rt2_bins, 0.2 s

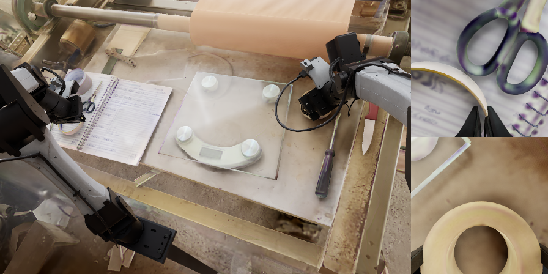R 475 -28 27, 32 39 -86, 79 -61 1, 83. L 254 657 43, 22 11 -97, 46 -89 0, 7. Camera -34 -70 695, 41 38 -83, 36 -90 -23

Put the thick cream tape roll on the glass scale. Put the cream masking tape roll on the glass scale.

0 128 128 135 128 129 128 149 127 128 136 128 129 128 255
